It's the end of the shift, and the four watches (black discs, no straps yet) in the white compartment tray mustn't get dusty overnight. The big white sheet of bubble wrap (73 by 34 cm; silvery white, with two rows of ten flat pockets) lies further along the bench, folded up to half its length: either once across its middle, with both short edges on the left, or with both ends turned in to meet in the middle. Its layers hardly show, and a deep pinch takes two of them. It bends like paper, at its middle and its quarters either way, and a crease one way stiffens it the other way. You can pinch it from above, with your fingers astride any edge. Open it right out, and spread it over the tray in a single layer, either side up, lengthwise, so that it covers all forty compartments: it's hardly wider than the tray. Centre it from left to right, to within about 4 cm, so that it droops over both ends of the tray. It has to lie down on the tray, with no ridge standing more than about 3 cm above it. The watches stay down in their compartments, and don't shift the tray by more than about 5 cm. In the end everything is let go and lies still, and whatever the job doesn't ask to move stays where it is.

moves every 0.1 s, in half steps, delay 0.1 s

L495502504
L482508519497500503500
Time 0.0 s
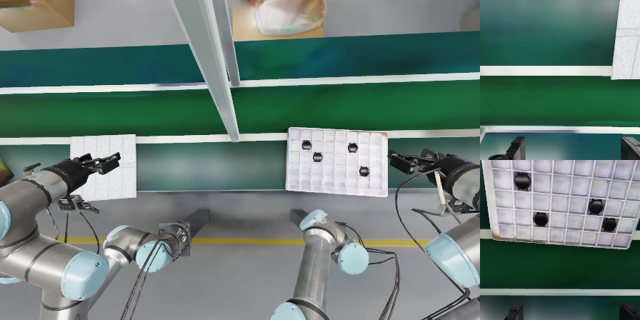C584 R609640273499587549400500498088 L388642271500588548400501498088

L459518540493498508500
L428532565486498513500
L391550589481496515500
L348574606475496518500
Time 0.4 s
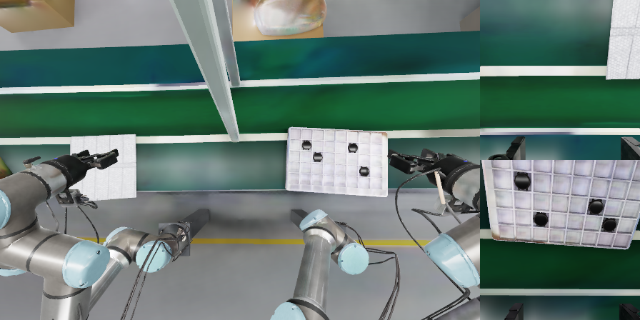C584 R609640273499587549400500498088 L382644276496589545400497497088

L302600615468494517500
L333586588474496511500
L296610583472496510500
L257638570468496508500
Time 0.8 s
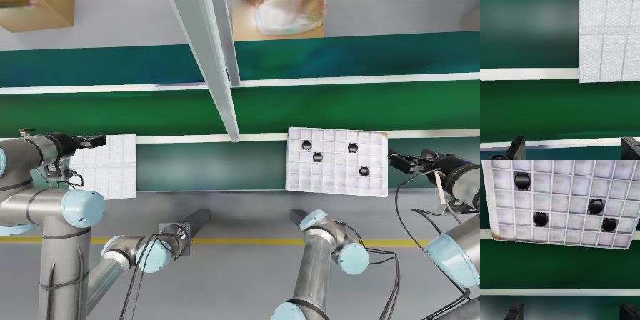C584 R609640273499587549400500498088 L362655289489594534401490496088

L299616551476498504500
L254650534472498502500
L315616517478498501500
L268652497475498498500
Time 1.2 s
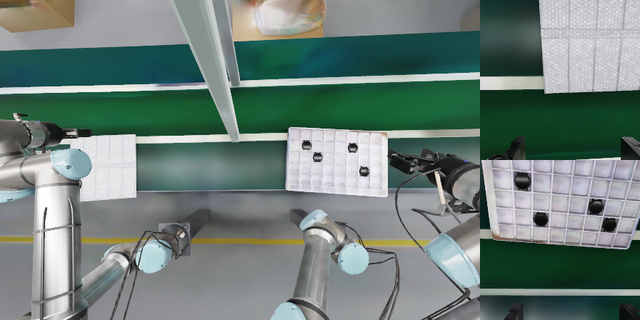C584 R609640273499587549400500498088 L335671295487597523401488496088

L323618492481498497500
L275658467478498495500
L326624469484498494500
L284664439481498491500
